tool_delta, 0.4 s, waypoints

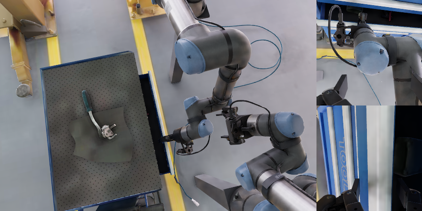R 32 1222 93, -61 78 -13, -76 -62 -17, 55. L 257 898 129, -43 90 11, -21 -22 95, 88. Camera 995, 0 97 23, 100 0 0

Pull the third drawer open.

R500489491500500500501 L500500500500500500501
